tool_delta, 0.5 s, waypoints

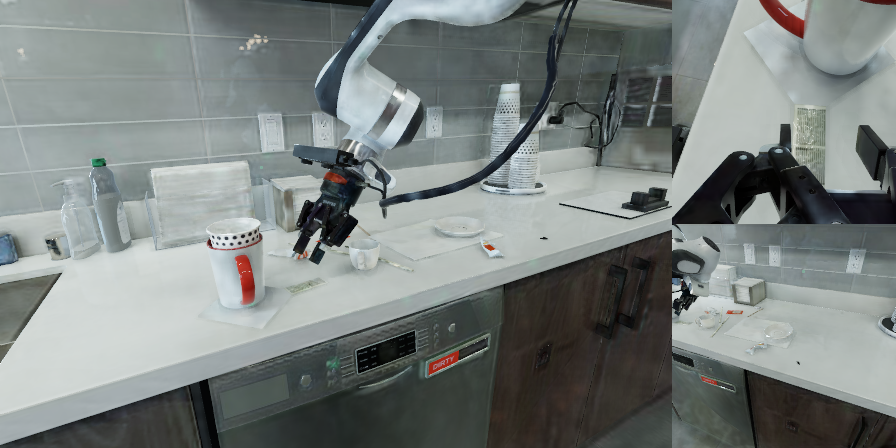R -62 245 587, -50 79 -37, -60 -1 80, 52. Camera 310, -1 31 95, 100 4 0

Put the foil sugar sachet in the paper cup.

R503513502497502504499
